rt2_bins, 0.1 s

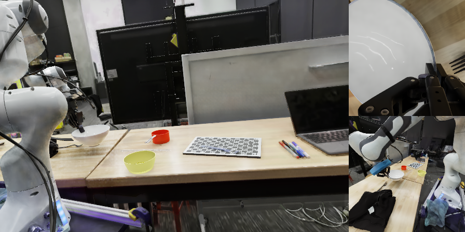R 471 265 90, -11 -45 -89, 22 86 -46, 6. Camera -376 -596 375, 90 37 -23, 36 -93 -11

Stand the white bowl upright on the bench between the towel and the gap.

0 123 131 125 128 128 128 255
